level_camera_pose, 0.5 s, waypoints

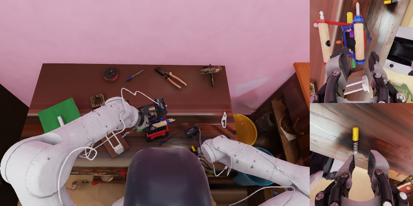R 241 1043 258, -4 97 22, 88 -7 47, 24. L 2 879 336, 50 85 18, 29 3 -96, 34. Camera 1111, 1 90 45, 100 -1 0
R560761314496597522588493547024 L500720334550585518529503404034

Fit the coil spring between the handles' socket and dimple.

R559761311493598516591500542025 L500720334550585518529503404035
